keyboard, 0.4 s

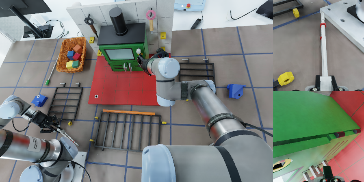R -93 704 455, -46 71 53, 47 70 -54, 0. L -636 858 128, 58 70 -42, -58 0 -81, 17. Camera 895, -15 91 38, 99 16 0

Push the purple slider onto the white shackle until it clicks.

R> d12 f3 s8 k2 q3 l2 z15 L> a1 r13 x17
